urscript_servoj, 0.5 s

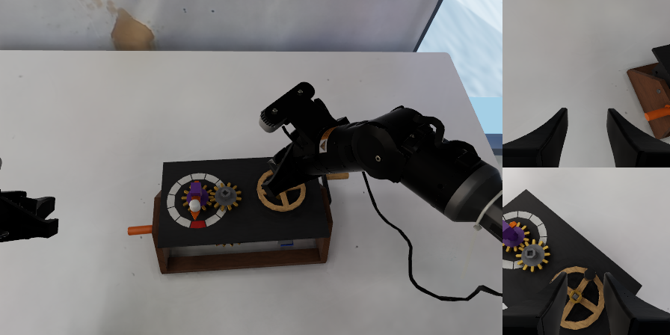R joints 36 85 -66 10 41 -15, 311 -63 207, 43 39 -81, 68 -73 1, 35. L joints 30 53 -35 -38 51 59, 241 311 197, 64 -15 -75, -22 -98 0, 39. Camera 2 4 683, 52 -3 -85, -2 -100 2
servoj([0.6342, 1.4781, -1.1432, 0.1663, 0.7100, -0.2596]) # right
rq_move(165) # right
servoj([0.5176, 0.9252, -0.6167, -0.6593, 0.8823, 1.0365]) # left
rq_move(154) # left

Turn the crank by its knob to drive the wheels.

halt
